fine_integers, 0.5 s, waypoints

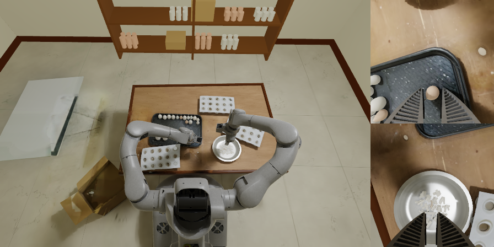R 439 -262 122, -1 -1 -100, 97 -26 0, 18. L 512 -18 31, 36 -12 -93, -88 29 -38, 31. Camera -145 17 1382, 51 1 -86, -1 -100 -1
43922,-26238,12186,24912,19110,-136,1846,51237,-1761,3121,-16882,23348,-4554,3105

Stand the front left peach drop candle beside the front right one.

43922,-26235,12187,24907,19107,-134,2040,51490,-805,7300,-17031,23230,-4533,3146
